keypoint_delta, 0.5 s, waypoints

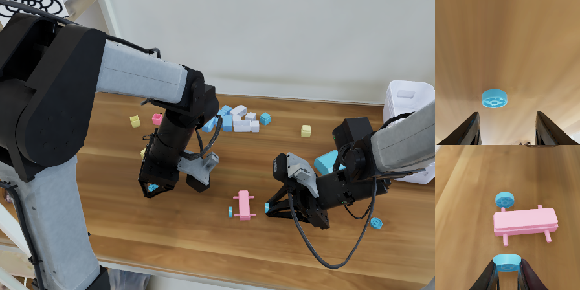R 71 528 332, -85 53 6, 8 2 100, 17. L -165 523 395, -45 89 -3, -2 -5 -100, 43. Camera 554, -4 73 69, 100 6 0

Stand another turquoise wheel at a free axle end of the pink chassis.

R495501501494486498491486488 L502499506495499502495495512
